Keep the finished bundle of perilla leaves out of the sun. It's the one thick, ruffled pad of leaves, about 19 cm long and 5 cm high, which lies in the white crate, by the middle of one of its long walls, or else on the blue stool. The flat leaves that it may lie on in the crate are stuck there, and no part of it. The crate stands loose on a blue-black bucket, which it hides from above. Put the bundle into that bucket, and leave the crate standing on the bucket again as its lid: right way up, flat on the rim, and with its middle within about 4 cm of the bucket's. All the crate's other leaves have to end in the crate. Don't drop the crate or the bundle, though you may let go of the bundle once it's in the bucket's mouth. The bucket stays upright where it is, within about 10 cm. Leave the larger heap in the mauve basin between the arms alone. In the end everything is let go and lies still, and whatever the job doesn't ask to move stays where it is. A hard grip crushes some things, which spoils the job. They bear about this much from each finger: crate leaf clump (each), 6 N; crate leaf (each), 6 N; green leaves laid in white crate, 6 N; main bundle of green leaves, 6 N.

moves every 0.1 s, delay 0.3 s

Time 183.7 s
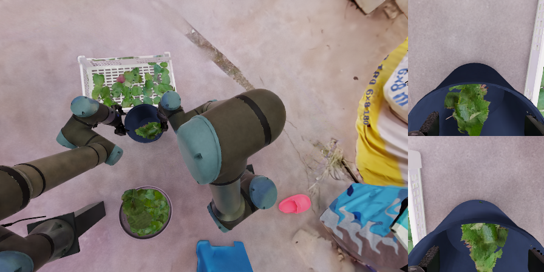C578 R484737305480598496518500402087 L439737300519598504476501597087

L442518562494458504500
L433519562494456504500
L425519560495454504500
L420518554495454504500
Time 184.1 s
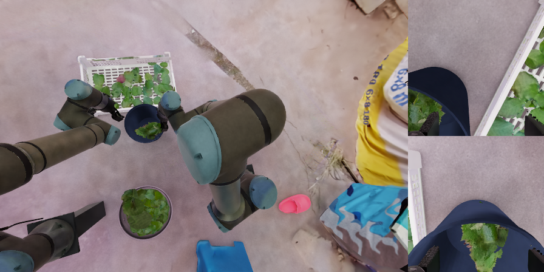C578 R484737305480598497518500402087 L424742318513599505439505579087

L418518548495456505500
L420516540495459504500
L427515532496464504500
L437512523498469503500
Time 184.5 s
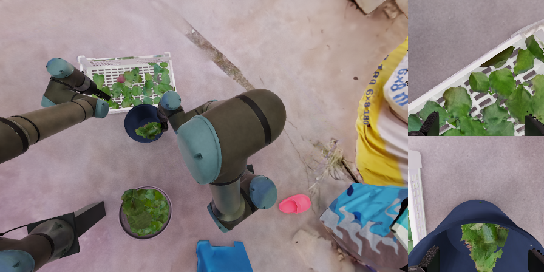C578 R484737305480598497518500402087 L397748339506600504406505534087

L451510515498477502500
L468507508499485501500
L485504503499494501500
L497503500
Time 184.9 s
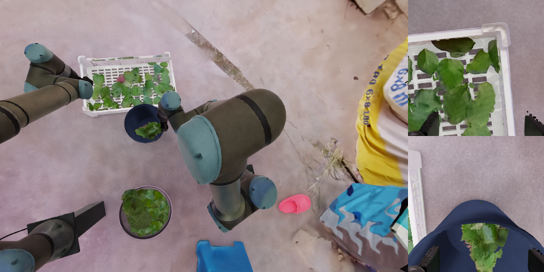C578 R484737305480598497518500402087 L372752350501600501400501490087

L500502500
L501502500
hold
hold
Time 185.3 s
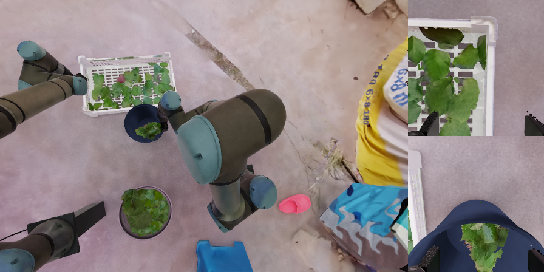C578 R484737305480598497518500402087 L366753351500600500402500481087

hold
R500501502499501500500
R499502507499504499500
R499504516498509498500
R499507525498515497500
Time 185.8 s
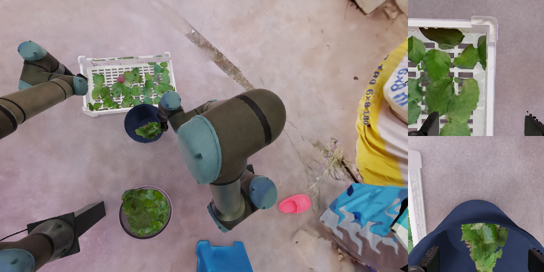C578 R484737305480598496518500402087 L366754351500600500402500482087

R500510533497520497500
R501511540496524496500
R502513546496527496500
R503513550496530495500
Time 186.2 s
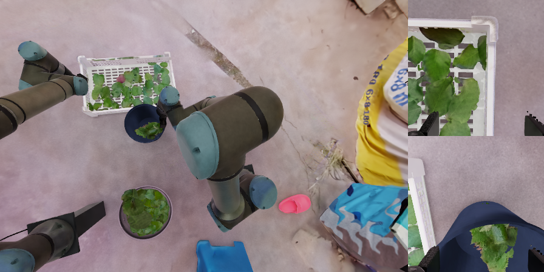C578 R483738311482598497506498400087 L366754351500600500402500482087

R505515552496533495500
R506514554496534495500
R508515555497535495500
R509515555497535495500
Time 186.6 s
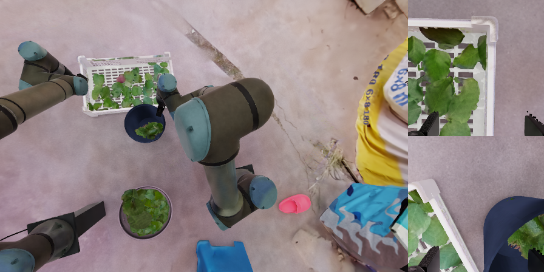C578 R483742328486599498471494404087 L366754351500600500402500482087

R511515553497535495500
R512514551498534496500
R513513547499532496500
R514512543499530496500
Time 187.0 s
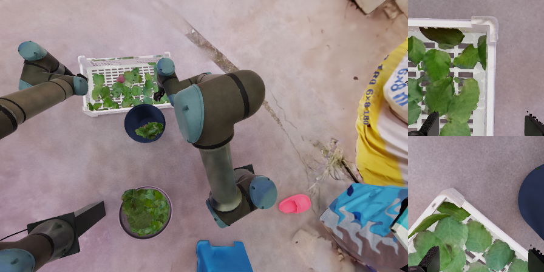C578 R485747348492600499433494426087 L366754351500600500402500482087

R513511538499527496500
R512510532499523496500
R510509525499519497500
R508507519499514498500
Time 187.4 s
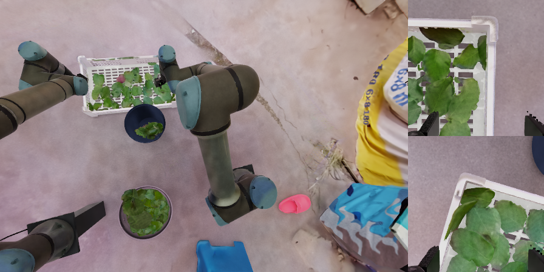C578 R490751365496600500409497458087 L366754351500600500402500482087

R506505511500509499500
R503503505500504499500
R501502501
R500502499
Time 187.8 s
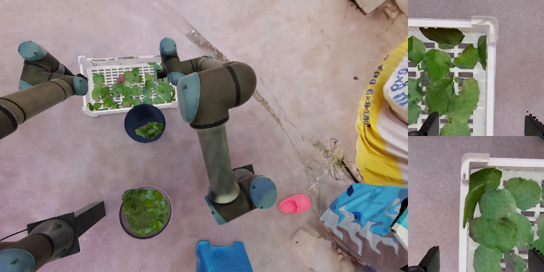C578 R493753374500600500402500479087 L366754351500600500402500482087

R500502499
R500502499
R500502499
hold
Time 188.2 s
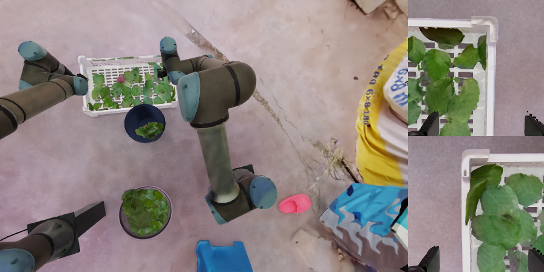C578 R493753375500600500402500481087 L366754351500600500402500482087

hold
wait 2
R501505503500500500479 L498505503500500500479
R502510507500500500479 L496509506500500500479
R503513510500500500481 L494513508500500500481
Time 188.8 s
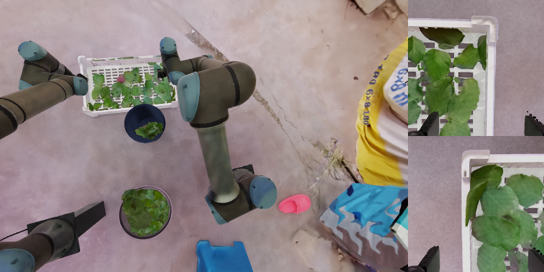C578 R493754375500600500402500481087 L366754351500600500402500482087

R504513511 L494513508
R504513510 L494514508
R504514510 L494514508
R504513511 L493514507
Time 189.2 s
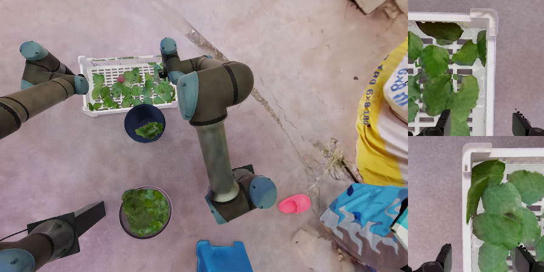C578 R493757377500600500402500481066 L365757353500600500402500482066

R504513511 L493513507
R503513510500500500485 L494513507500499500485
R503514509500500500485 L494513507500499500485
R504514509500500500486 L494514507500500500486
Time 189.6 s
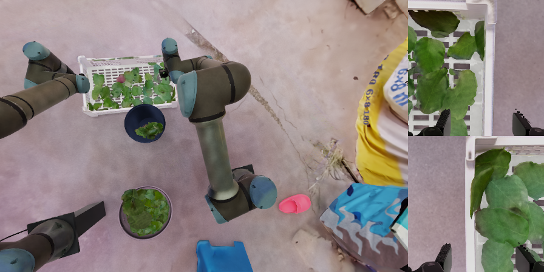C578 R494762381500600500402500481067 L363762356500600500402500482066

R504514509 L494514507
R504513510 L494514506
R503513510 L494514506
R504514508500500500495 L494515505499499500495
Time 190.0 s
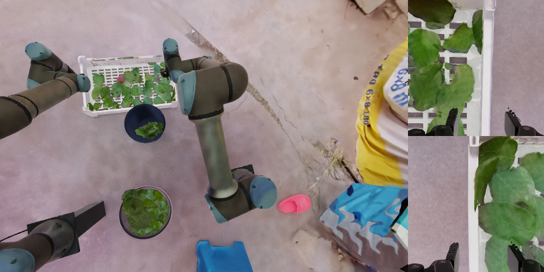C578 R495767384500600500402500481052 L361767359500600500402500481051

R503516506500500500495 L496516505499499500495
R503516505 L496516504
R502516506 L497516503
R502516504 L497516501
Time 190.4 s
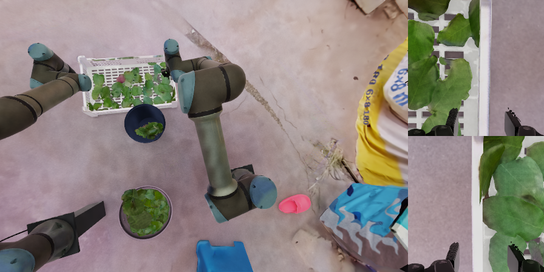C578 R496772387500600500402500481049 L360772361500600500402500481049

R502516502 L498516500
R502516501 L498516501
R501516502 L498517501
R501516502 L499517501
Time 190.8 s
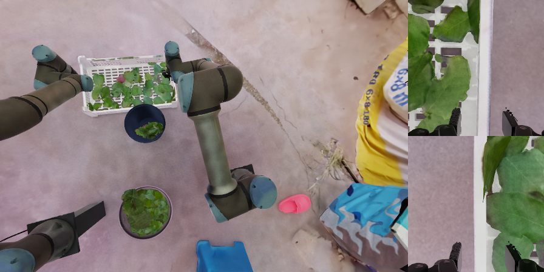C578 R496778388500600500402500481047 L359777362500600499402500481046

R501511501 L499511500
R501509501500500500490 L499508500500500500490
R501507501500500500490 L499507500500500500490
R501508501500500500482 L499508500500500500482
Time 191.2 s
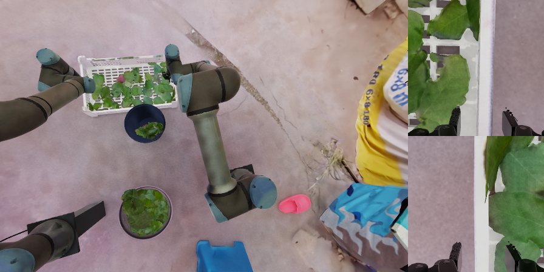C578 R496783388500600500402500481047 L359783362500600499402500481046

R501507501500500500490 L499507500500500500490
R501505501500500500487 L499505500501500500487
R501503501500500500494 L499503500501500500494
R501500500500500500491 L499500499500500500491
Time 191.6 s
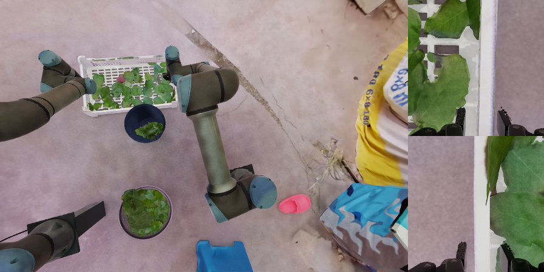C578 R496786388500600499402500481032 L359786362500600499402500481032

R501498501500500500495 L499499498499500500495
R501497501500500500490 L499497499499500500490
R501495501500500500495 L499495501500500500495
R501494501501500500491 L499494502501500500490
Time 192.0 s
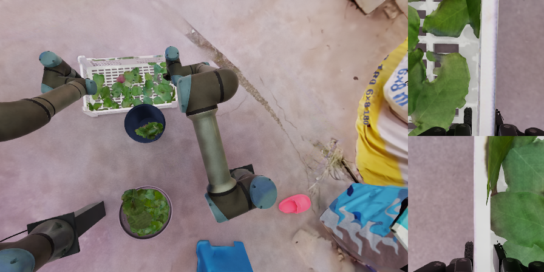C578 R496787388500600499402500481020 L359787362500600500402500481020

R501494501501500501494 L500493502501500499494
R500494502501500501486 L500493502501500499486
R500493503500500501486 L500492502501500500486
R500488503500500500486 L500488502501500500486
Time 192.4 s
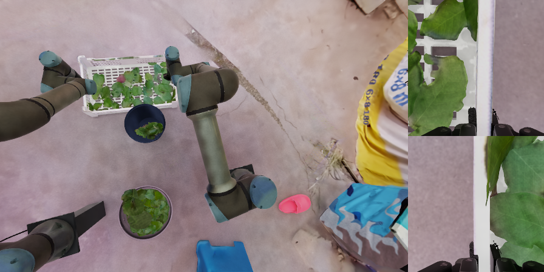C578 R497787388501600499402500481014 L358787362500600499402499481014

R500483502 L500483502
R501480503 L500480503
R500480502 L500480502
R500482502 L500482502
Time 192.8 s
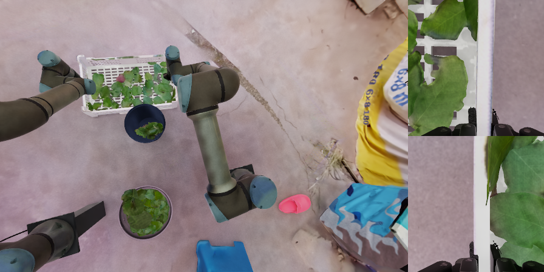C578 R497785388500600499402500481014 L358784362500600500402500481014

R500487502 L500487501
R500493502 L500493502
R500497501 L500497502
R500497501 L500497502
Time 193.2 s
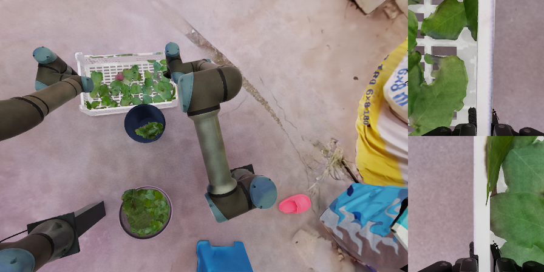C578 R497779388500600499402500481014 L358779362500600500402500481014

R500497502 L500497502
R500498502 L499497502
R500498502 L500498501
L500498501
hold
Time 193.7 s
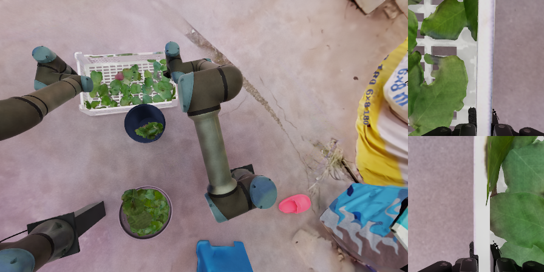C578 R497778388500600499402500481014 L358778362500600500402500481014

hold
hold
hold
R500495500 L500494500
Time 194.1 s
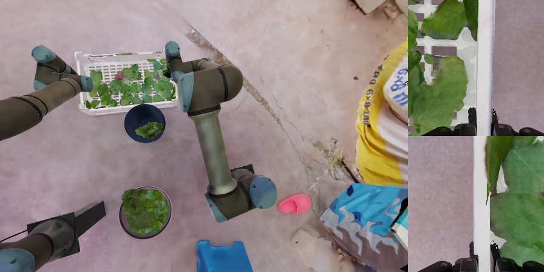C578 R497778389500600500402500481014 L358777362500600500402500481014

R500489500 L500488500
R500484499 L500484500
R500483499 L500484499
R500483499 L500484499
R500483499 L500483499
R500484499 L500484500
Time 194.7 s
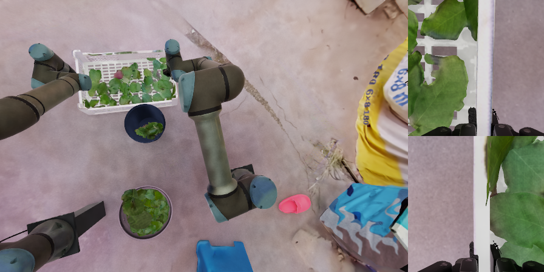C578 R497774389500600500402500481014 L358773362500600500402500481014

R500484499 L500484500
R500484499 L500484500
R500484499 L500484499
R500484499 L499484499
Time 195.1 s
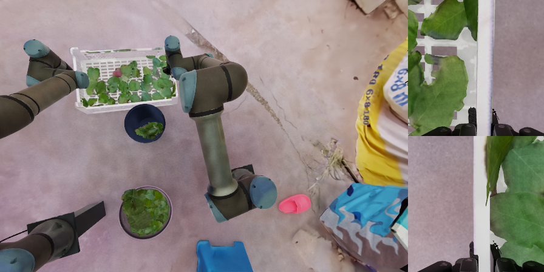C578 R497767389500600500402500481014 L358767362500600500402500481014

R500484499 L499484499
R500484499 L500484500
R500484499 L500484500
R500484499 L500484500
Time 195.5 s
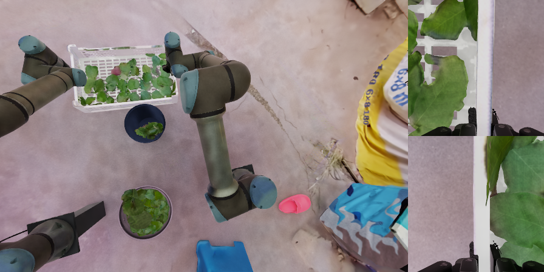C578 R497762389500600500402500481014 L358761362500600500402500481014

R500484499 L499484499
R500484498 L500484499
R500484498 L500484499
R500483498 L500484499
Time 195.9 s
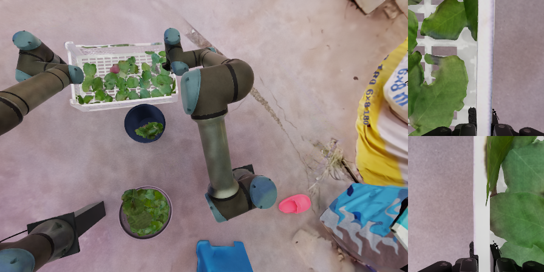C578 R497756389500600500402500481014 L358755362500600500402500481014

R500484499 L500484499
R500484499 L500484499
R500484499 L500484499
R501484498 L500484499
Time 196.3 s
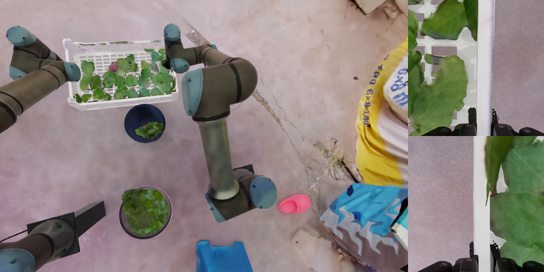C578 R497750389500600500402500481014 L358749362500600500402500481014

R501484498 L500484499
R501484497 L500485498
R501484496 L501485497
R502485495 L501485496
